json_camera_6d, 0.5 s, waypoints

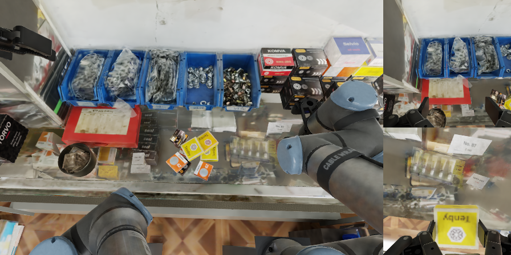R 355 77 726, 1 48 88, 99 -11 5, 64. L -318 -144 425, 5 -1 100, 100 5 -5, 88. Camera 734, -1 -48 -88
{"right": {"position": [0.355, 0.077, 0.726], "rotation": [-0.120, -0.873, 0.473, 0.993, -0.111, 0.048], "gripper": 0.064}, "left": {"position": [-0.318, -0.144, 0.425], "rotation": [0.052, -0.999, -0.010, 0.997, 0.052, -0.050], "gripper": 0.088}}

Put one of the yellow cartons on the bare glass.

{"right": {"position": [0.432, 0.114, 0.714], "rotation": [0.035, -0.879, 0.475, 0.999, 0.025, -0.027], "gripper": 0.023}, "left": {"position": [-0.318, -0.144, 0.425], "rotation": [0.052, -0.999, -0.010, 0.997, 0.052, -0.050], "gripper": 0.088}}
